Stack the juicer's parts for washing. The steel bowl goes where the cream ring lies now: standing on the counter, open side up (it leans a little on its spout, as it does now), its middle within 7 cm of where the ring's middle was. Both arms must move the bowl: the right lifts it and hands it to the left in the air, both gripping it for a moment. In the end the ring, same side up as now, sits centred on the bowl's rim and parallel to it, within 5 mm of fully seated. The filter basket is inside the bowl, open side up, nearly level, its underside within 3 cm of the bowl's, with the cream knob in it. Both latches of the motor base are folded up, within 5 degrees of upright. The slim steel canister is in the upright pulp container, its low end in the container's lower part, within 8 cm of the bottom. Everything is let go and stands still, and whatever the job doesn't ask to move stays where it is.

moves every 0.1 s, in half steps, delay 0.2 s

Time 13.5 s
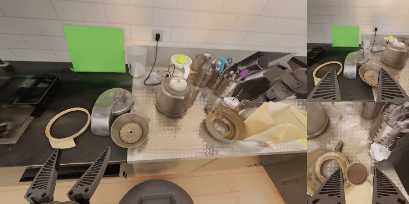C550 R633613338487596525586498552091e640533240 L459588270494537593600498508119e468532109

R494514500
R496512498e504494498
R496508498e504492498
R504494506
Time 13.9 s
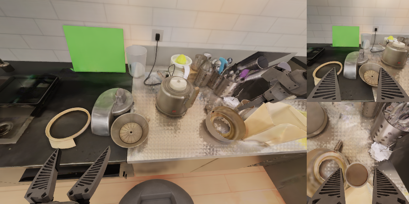C550 R632616337487596524585499552091e640534241 L459588270494537593600498508119e468532109

R502494504
hold
hold
hold
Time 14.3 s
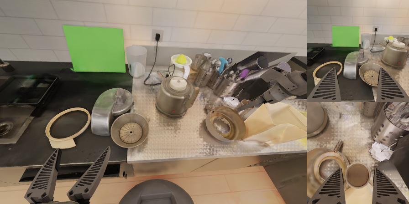C550 R633615338487596525586498552091e640533241 L459588270494537593600498508119e468532109

R498500500500500502460
R500500500500500500460
R500500498500500500460
R500500498500500500460
R500500500500502500460
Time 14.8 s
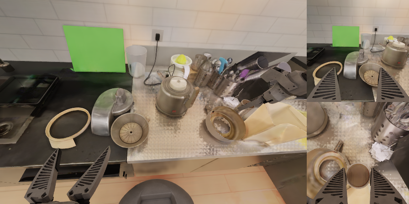C550 R633615338487596525586498552073e640533241 L459588270494537593600498508119e468532109

R498474502
R496448502
R498426506
R499420508
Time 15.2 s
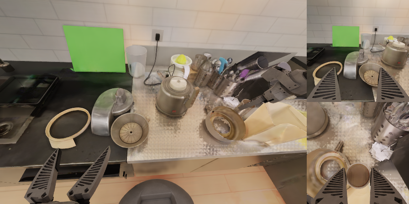C550 R632613338486596525586499551073e640532241 L459588270494537593600498508119e468532109

R499418508504500500490
R501416508506500502490
R508402503514502507490
R512388499521502510490
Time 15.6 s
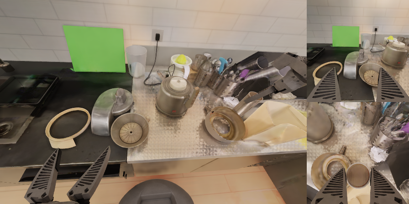C550 R631599338485596525586499552073e642525241 L459588270494537593600498508119e468532109

R517390489523502510490
R519396483523502512490
R532408468521502510490
R548424449520504507490
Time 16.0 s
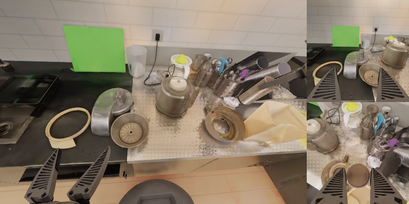C550 R631575339478589540586499551073e648519233 L459588270494537593600498508119e468532109

R553486426506502504490
R555520408e507550424
R568526397498500502490e506558418
R559534406494500504490e505548428
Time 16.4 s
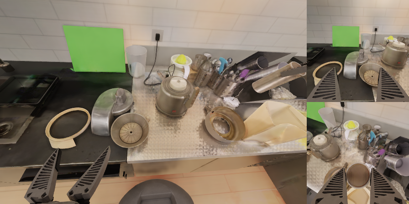C550 R636558335474581552587496550073e653518222 L459588270494537593600498508119e468532109

R565540400494502502490e507546424
R567544401492502501490e507540424
R554550412492502501490e507532434
R535544436492500501490
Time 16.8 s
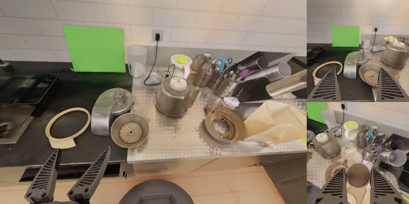C550 R645555324473579554587496549073e653524213 L459588270494537593600498508119e468532109

R523528458
R522512470
R520512473
R512512477
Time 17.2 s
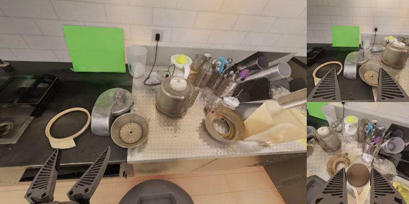C550 R652559313472580553587498549073e654527204 L459588270494537593600498508119e468532109

R509510481500500502490
R507508484
R505504486
R503502488e505484480
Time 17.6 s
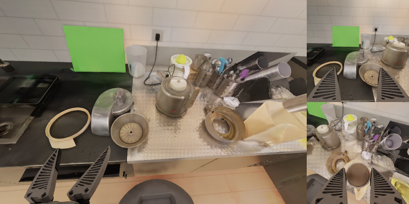C550 R655561310473580553587498549073e655526200 L459588270494537593600498508119e468532109

R503504488e506480478
R509516487
R507510490
R502502496
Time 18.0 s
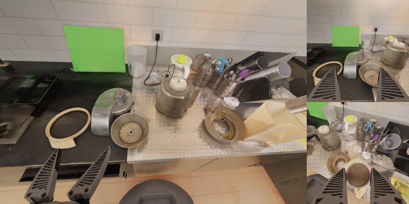C550 R656560308472580553587498549073e656525196 L459588270494537593600498508119e468532109

hold
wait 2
R495524510496500498490
R489548519492500495490
R484560525490498493490
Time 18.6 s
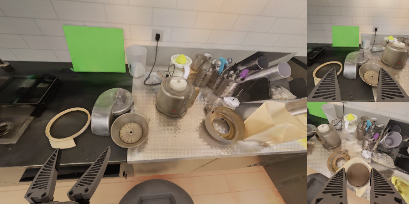C550 R657562307472581552587498549073e656525196 L459588270494537593600498508119e468532109

R484558529490500493490
R484554529490500493490e498476526
R488552527488500493490e498472532
R489570519485500491490
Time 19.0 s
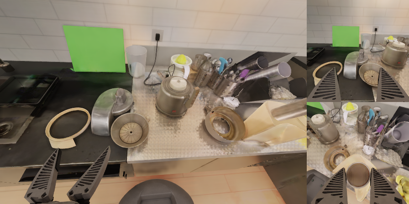C550 R653574311475585546587499549073e655524200 L459588270494537593600498508119e468532109

R489564519487500491490
R490556521487498489490
R493536538489500489490
R493528548491500489490e488522577
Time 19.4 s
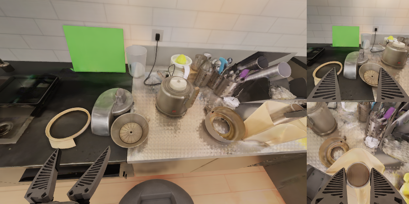C550 R651592311480592534587501550073e654521207 L459588270494537593600498508119e468532109

R495532546489500487490e484528579
R495530544491500487490e480532577
R491524543493500489490e477530571
R487498545e482516553
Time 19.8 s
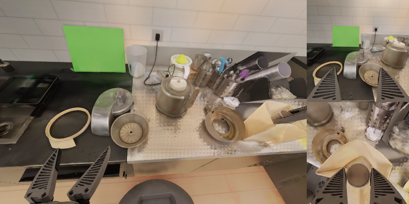C550 R652603311485596525587500550073e653526214 L459588270494537593600498508119e468532109

R485480543504500498490
R501500518
R500514506
R504510502498500498490
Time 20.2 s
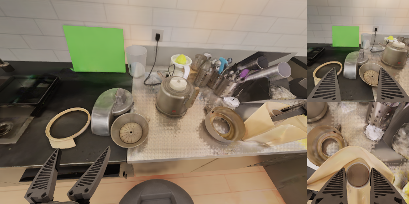C550 R650606316489597522587499550073e650530222 L459588270494537593600498508119e468532109

R502512500
R502504506
R504506504
R506510502
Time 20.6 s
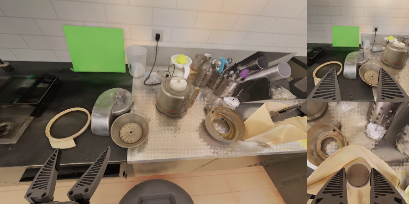C550 R650609316489597520586499550073e650531223 L459588270494537593600498508119e468532109

R504512500
R502512498
R500508500
R500506500
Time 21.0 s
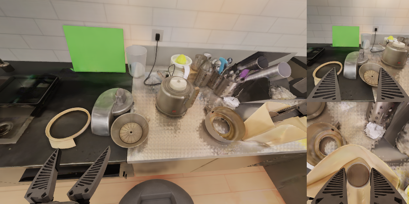C550 R651611316490597521587498550073e649532223 L459588270494537593600498508119e468532109

hold
hold
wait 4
R500500500498500500514 L477512510496498500460
R500500500498500500512 L452524523492494497460
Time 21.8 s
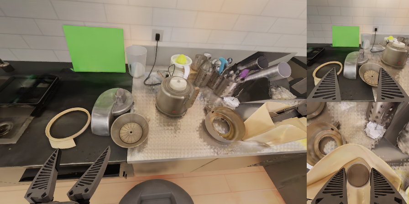C550 R651611316490597521587498550073e649533223 L459588270494537593600498508119e467533109

R502476506502500500511 L444526532492492497460
R502462504504500500500 L443524536494492498460
R498458500 L443526536494492496463
R501456492506502504500 L441528534492492495485
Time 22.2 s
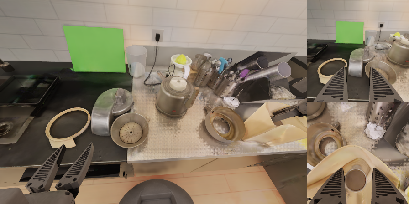C550 R651609317489597522586498550083e650532223 L449593274490542590599498512056e466542113

R500444496512502507500 L441528534492494497500e470564552
R509458483510500505500 L443528536492494497500e464560556
R508492476 L466516524
R510512469500500504500 L466514524496496498500
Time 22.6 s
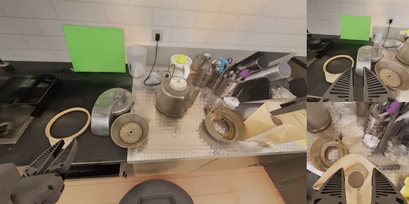C550 R649595320485594531587497549083e652526219 L437599280486548587598497517029e463555122

R503486480511500509500 L450526524494494498500
R504498466511500511500e496560446 L440530532492492497500
R501530456501500508500e497552460 L464516523496496498500
R492528465503500510500 L464514525496496500500
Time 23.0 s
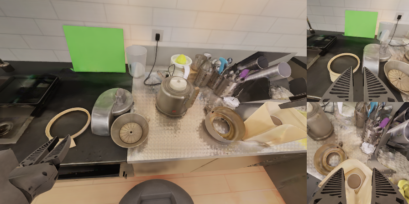C550 R651586321482590541587495549083e653526212 L428604284484552584598496521029e458562131

R491498481511498511500 L452526527492494497500
R489496479515498511500 L440530532490492497500
R487500479515500511500 L437528534492492497500
R485502479515500513500 L437526536492492497500
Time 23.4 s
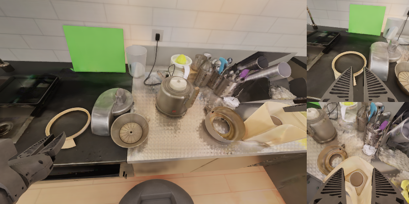C550 R650585317476584548587497549083e652535204 L419609289481557580597496526029e454569141

R485498481517498513500e490532443 L437528534492492497500
R489504487510498507500e499508458 L464514523496496500500e467504536
R489514483504500504500 L462514521494496500500e465500534
R489502487508500507500 L446524524492494499500
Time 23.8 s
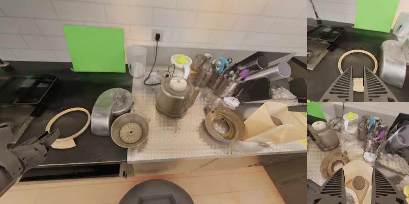C550 R649582315470575558587497549083e650543194 L408615294478561576595496531029e447573153

R487498489511498509500 L436528531492492497500
R488502493508498507500 L460514521496494498500
R490506495 L458514521494494500500
R492506497e505488490 L450524522492494499500e461492541
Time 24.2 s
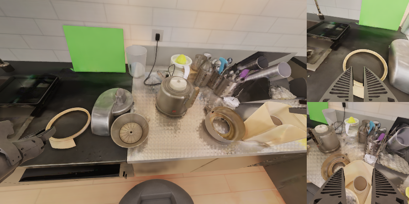C550 R648581313468571563587497549083e649546189 L399620299476565572594496534029e441574161

R492504497e507484490 L448522524492494499500e457488541
R496510496 L456514521496496500500
R496508496 L467512518496496500500
R498504500 L475510516
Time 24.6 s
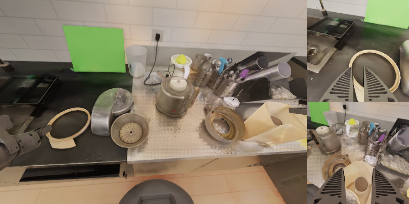C550 R647581313466570563587497549083e649545187 L390624302474569568592497538029e435573168

L477508512496498500500
L479506509
L485506509498498500500e479488507
L489506507e480486503
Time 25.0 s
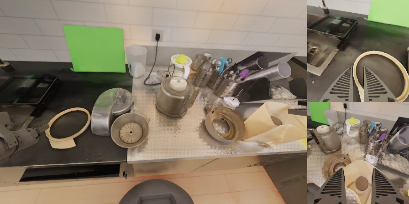C550 R647582312466570563587498549083e649545187 L385626305473570566592497540029e432572173

Re507488492 L486504505
Re507486492 L488506503498498500500
R502502498 L492506503
L494504506
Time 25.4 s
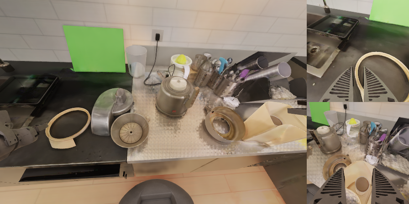C550 R647582312466570563587498549083e650544187 L383627306473571565591498541029e429570174

L496502502e486488501
Le486490499
L496502498
L498502500
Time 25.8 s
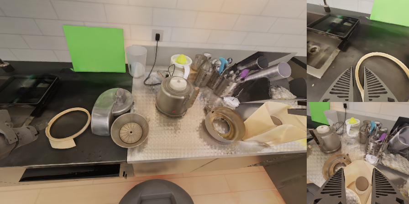C550 R647582312466570563587498549083e650544186 L382628307473571565591497542029e428569175

hold
hold
hold
hold
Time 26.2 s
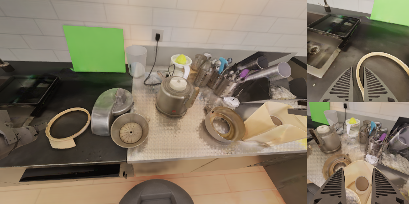C550 R647582312466570563587498549083e650543186 L381628307472571564591497542029e427569175

L500518504
L499532508
L496534504
L496520502
L496516502
L498518504e488490501
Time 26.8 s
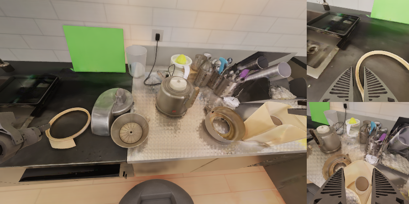C550 R647582312466570563587498549083e650543186 L381633308473571565591497542029e427569175

L496516504e486488501
L492514499
L496512500
L498512502
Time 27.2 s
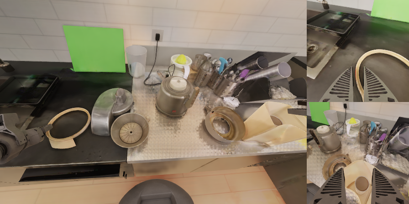C550 R647582312466570563587498549083e650543186 L381636309473571565591497542029e426567175

L498510502
L498510504
L498506502
hold
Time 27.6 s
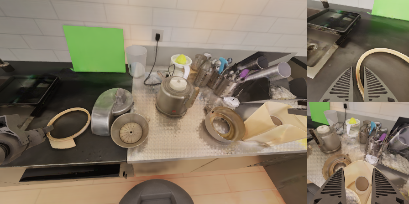C550 R647582312466570563587498549083e650543186 L381638309472571564591497542029e426567176

hold
hold
hold
L500500500498500500470
L500500500498500500470
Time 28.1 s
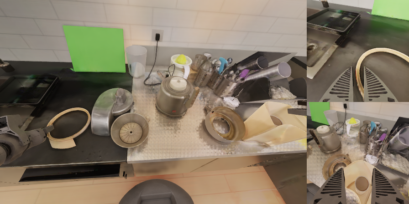C550 R647582312466570563587498549083e650543186 L381639310473571564591497542029e426567176

L500500500500500500489
L500500500500500500491
L500500500500500500491
L500500500500500500491
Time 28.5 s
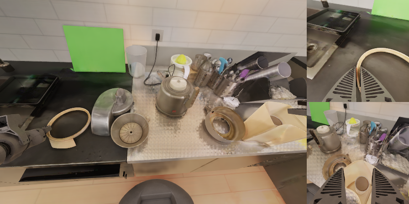C550 R647582312466570563587498549083e650543186 L380639310473572564591497542010e425567176

L500476500
L500450500
L501432514
L502430526
L502428558
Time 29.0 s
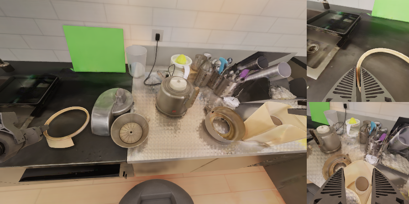C550 R647582312466570563587498549083e650543186 L380633309472572564591498542010e425567177

L502426584e472476580
L502440590e470470580
L490454580502500500491
L497466574
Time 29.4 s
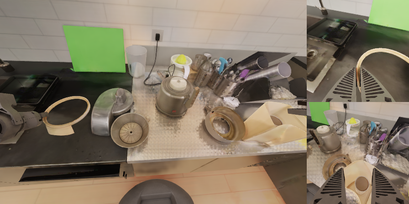C550 R647582312466570563587498549083e650543186 L381622320473572564591497541010e422565188

L499476576
L496484578504498498491
L494486580e484462561
L496496578e486458559
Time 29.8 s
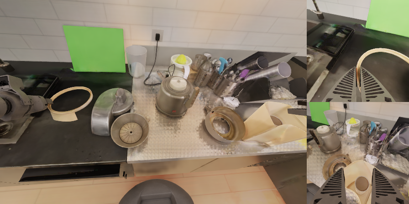C550 R647582312466570563587498549083e650543186 L381618335474573564591497541010e419560202

L485504573
L491510574
L497518572
L499528568
